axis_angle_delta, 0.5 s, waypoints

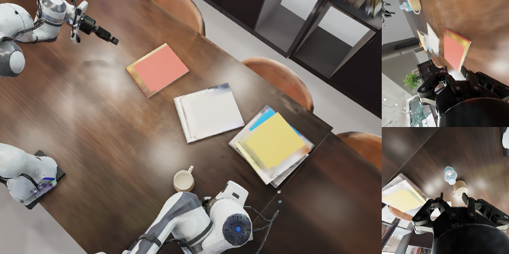R 381 -360 248, 14 20 -97, -78 63 2, 62. L 667 446 141, 30 -84 -46, 14 51 -85, 48. Camera 300 -326 1198, 24 20 -95, 64 -77 0

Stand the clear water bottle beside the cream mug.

right position: -0.9 -0.6 2.1; rotation: -0.93 0.20 -0.32 1.9; gripper: 6.2
left position: 0.0 0.0 0.0; gripper: 4.7
